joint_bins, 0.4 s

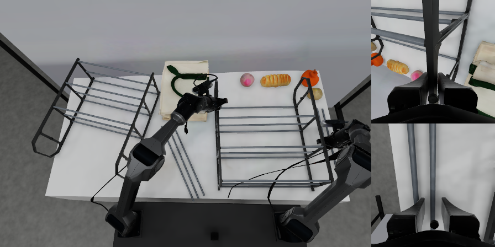R joints -41 136 -87 0 49 -39, 341 -561 18, 0 1 -100, 0 100 1, 25. L joints -35 135 -120 -11 46 -33, 477 -53 179, 35 -45 -82, 1 88 -48, 13. Camera 18 7 1084, 38 8 -92, 2 -100 -8

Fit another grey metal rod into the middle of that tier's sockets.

128 129 129 128 127 128 56 128 128 128 128 128 128 0
